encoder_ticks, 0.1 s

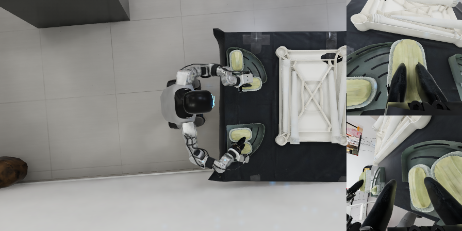R joints -21 -52 -32 10 93 75 0, 306 -249 101, 70 50 -51, -4 -68 -73, 50. L joints -51 18 3 -17 -91 68 75, 366 85 137, 78 -13 -62, -2 -98 17, 13. Camera -5 -26 1987, -4 -2 -100, 99 -9 -4
1805,1459,1681,2167,3103,2901,2049,50,1470,2257,2078,1851,1009,2823,2903,13

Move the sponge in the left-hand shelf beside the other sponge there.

1897,1510,1582,1962,3304,2876,1747,78,1425,2366,2073,2004,1162,2826,2638,0
